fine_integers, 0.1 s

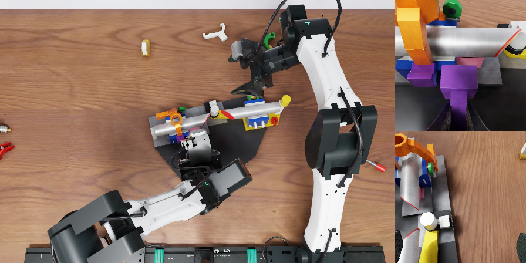R 452 -73 150, -4 80 -60, 100 5 -1, 94. L 279 28 71, 77 18 -61, 24 -97 1, 12. Camera 41 24 908, 32 0 -95, 0 -100 0
45239,-7281,14964,-16201,-16874,-8028,9410,27882,2831,7112,-27148,-3316,-13370,1154

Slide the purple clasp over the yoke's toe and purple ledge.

45217,-7381,15661,-16253,-16952,-8228,9500,27903,2998,6929,-27136,-3312,-13375,0
